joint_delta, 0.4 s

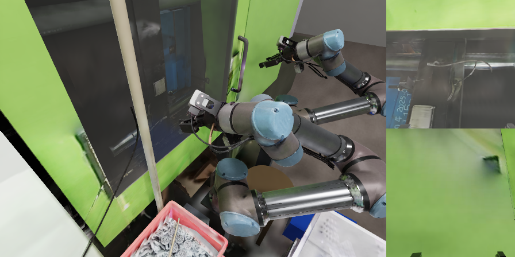R joints 129 -162 133 -110 -126 25, 144 -219 389, 85 -8 -52, 6 100 -5, 72. L joints 129 -163 135 -112 -133 25, 149 362 396, 87 -19 -46, 16 98 -9, 88. Camera -177 767 780, 47 -60 -64, -79 -62 0

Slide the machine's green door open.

R711720311651485709480
